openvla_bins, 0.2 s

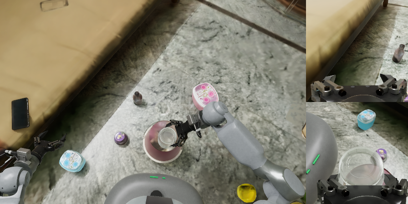R 71 176 1028, -61 44 65, -27 -90 36, 90. L -473 151 1014, 13 -46 88, 99 14 -7, 96. Camera 1391, 0 -37 -93

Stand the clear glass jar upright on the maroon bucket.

125 130 134 128 126 127 127 119 123 115 128 124 120 255
